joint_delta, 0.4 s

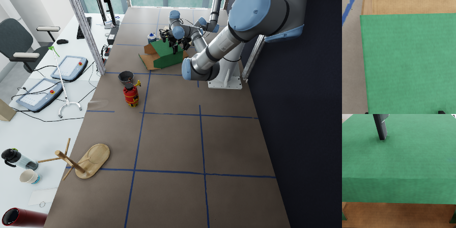R joints 10 -95 101 -23 57 48, 366 -297 43, 65 35 -67, 47 -88 0, 87. L joints -24 -159 -67 -96 -106 -99, 417 -169 118, 4 -13 -99, 39 -91 13, 88. Camera 397 1103 1008, 1 -57 -82, -100 -3 1

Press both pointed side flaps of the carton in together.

R448498499492451520501 L502503502503500500499
